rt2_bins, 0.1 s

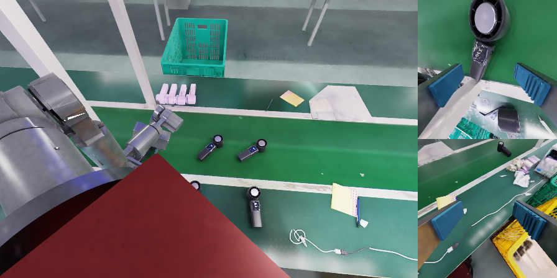R 511 -399 233, 74 -5 -67, -4 -100 3, 74. L 193 608 83, -24 31 -92, 54 -75 -39, 73. Base. Head 43 56. Camera 40 55 881, 41 39 -82, 69 -73 -1

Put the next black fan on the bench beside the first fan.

0 128 128 128 128 128 128 0 125 135 129 120 131 122 1 128 128 128 128 128
